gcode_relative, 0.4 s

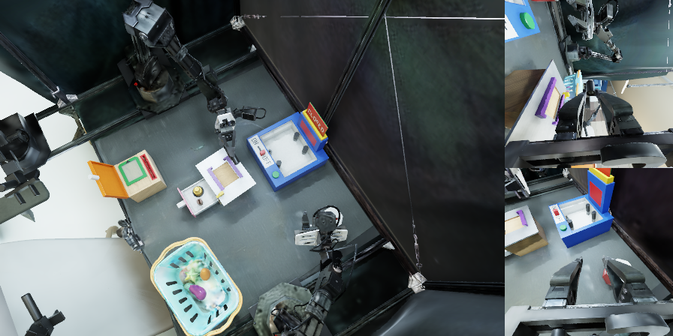R 227 -236 133, 35 77 -53, 90 -43 -2, 37. L 94 35 190, -20 -98 -1, 2 -1 100, 18. Camera -33 -301 1193, 15 26 -95, 86 -50 0

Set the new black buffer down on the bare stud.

T1 G91 G1 X-30.0 Y35.7 Z10.0 A-8.9 B-8.6 C3.7 S37.3
T2 G91 G1 X0.0 Y0.6 Z0.4 A0.0 B0.0 C0.0 S13.4
